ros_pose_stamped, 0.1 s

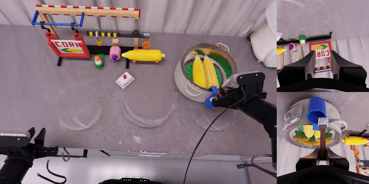R 392 -296 236, 69 15 -71, -21 98 1, 11. L 241 314 194, 80 8 -59, 0 99 14, 26. Camera 139 0 772, 40 -1 -91, 3 -100 2
right_pose: {position: {x: 0.3923, y: -0.2962, z: 0.2357}, orientation: {x: -0.094, y: 0.920, z: 0.044, w: 0.378}}
right_gripper: {position: 0.0114}
left_pose: {position: {x: 0.2409, y: 0.3137, z: 0.1939}, orientation: {x: 0.031, y: 0.891, z: 0.061, w: 0.449}}
left_gripper: {position: 0.0259}

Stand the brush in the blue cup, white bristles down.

right_pose: {position: {x: 0.4027, y: -0.3070, z: 0.2413}, orientation: {x: -0.084, y: 0.911, z: 0.025, w: 0.402}}
right_gripper: {position: 0.0000}
left_pose: {position: {x: 0.2155, y: 0.3212, z: 0.1736}, orientation: {x: -0.029, y: 0.890, z: 0.031, w: 0.454}}
left_gripper: {position: 0.0266}
